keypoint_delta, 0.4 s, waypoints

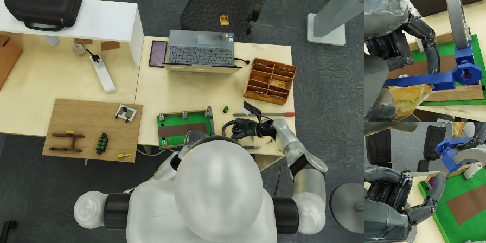R 204 1190 360, -84 -6 -54, -48 55 69, 55, tips 24 100 131, 18 160 138, 2 107 74, -19 110 78, -39 109 74. L 101 1225 312, 16 99 0, -7 1 -100, 12, tips 56 -118 110, 55 -138 127, 28 -105 67, 7 -114 72, -12 -119 68. Camera 1323, 0 94 33, 100 0 0

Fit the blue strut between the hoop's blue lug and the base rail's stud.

R500500500502497497498502503i500499500 L499500505501500512500500488
